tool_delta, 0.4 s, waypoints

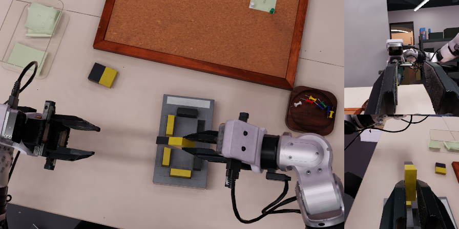R 27 662 118, -93 34 16, 16 -3 99, 11. L -112 603 113, 88 -45 -18, -17 5 -98, 28. Camera 844, 0 97 24, 100 0 0

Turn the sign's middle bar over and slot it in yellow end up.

R466514513497445495489 L500500501500501500501
